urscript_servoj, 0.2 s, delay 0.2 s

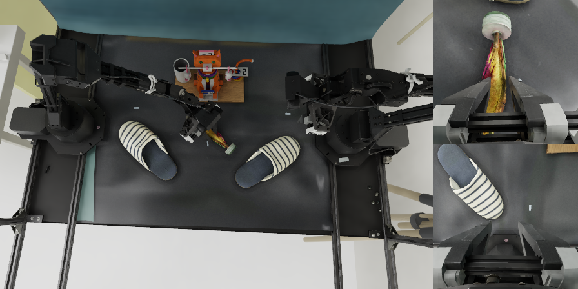R joints 0 -39 38 0 76 -1, 3 -254 220, 0 25 -97, 100 0 0, 37. L joints 10 22 25 -66 31 103, -19 -7 28, -40 -51 -76, -79 62 0, 23. Camera -269 -23 943, 23 0 -97, 4 -100 1
servoj([-0.0057, -0.6753, 0.6598, -0.0023, 1.3249, -0.0118]) # right
rq_move(109) # right
servoj([0.1701, 0.3845, 0.4287, -1.1561, 0.5441, 1.7951]) # left
rq_move(166) # left

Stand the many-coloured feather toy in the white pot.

rq_move(104) # right
servoj([0.1808, 0.2808, 0.5262, -1.1647, 0.5817, 1.5950]) # left
rq_move(255) # left
